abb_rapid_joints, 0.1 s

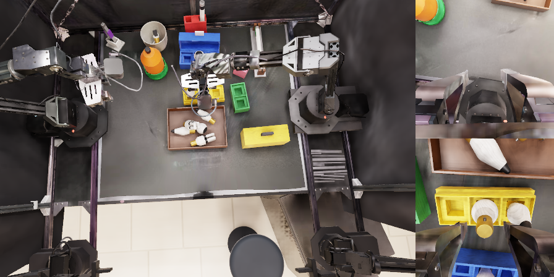R joints -9 23 -4 -4 71 -100, 91 -24 98, 4 -1 -100, -5 100 -1, 45. L joints 7 -39 32 2 87 -5, 33 281 254, 3 -15 -99, -99 -15 0, 42. Camera -287 -21 1020, 19 -1 -98, -6 -100 0
T_ROB_R: MoveAbsJ [-9.1,23.2,-3.6,-3.5,70.7,-100.4], vmax, fine, tool0;
T_ROB_R: g_MoveTo 44.5;
T_ROB_L: MoveAbsJ [6.8,-38.8,32.1,1.9,86.8,-4.7], vmax, fine, tool0;
T_ROB_L: g_MoveTo 41.8;

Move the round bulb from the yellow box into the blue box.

T_ROB_R: MoveAbsJ [-9.4,23.5,-2.9,-3.5,69.8,-100.3], vmax, fine, tool0;
T_ROB_R: g_MoveTo 43.9;
T_ROB_L: g_MoveTo 42.2;
